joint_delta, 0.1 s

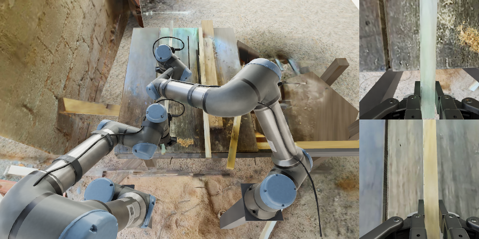R joints -43 -131 -78 -43 71 45, 702 94 75, 42 -2 -91, -4 -100 0, 18. L joints -108 -74 -143 -53 90 -17, 240 110 76, 0 0 -100, -4 -100 0, 18. Camera -175 25 1043, 50 1 -86, -1 -100 -1

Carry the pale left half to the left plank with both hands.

R506490516490498506482 L519509494493499514482
